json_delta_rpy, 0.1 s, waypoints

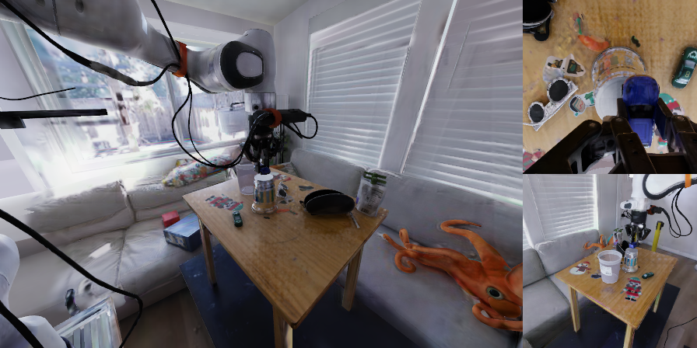R 567 -13 162, 0 1 -100, -98 22 0, 30. Camera 202 -386 358, 64 66 -39, 71 -70 -3

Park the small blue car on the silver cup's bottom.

{"arm": {"position": {"x": 11.4, "y": 3.3, "z": -0.7}, "rotation": {"roll": -0.3, "pitch": 0.4, "yaw": -1.5}, "grip": 0.00}}
